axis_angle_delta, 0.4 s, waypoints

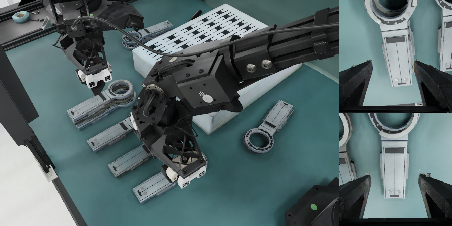R -154 -179 59, -1 1 -100, -7 -100 -1, 50. L -163 60 84, 0 0 -100, -14 -99 0, 44. Camera -301 -386 510, 39 51 -77, 79 -62 -1

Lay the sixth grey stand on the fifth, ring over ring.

right position: 0.2 0.0 -3.5; rotation: -0.18 -0.30 -0.94 1.2; gripper: 5.0
left position: 6.6 3.8 1.3; rotation: 0.01 0.00 -1.00 41.9; gripper: 4.4
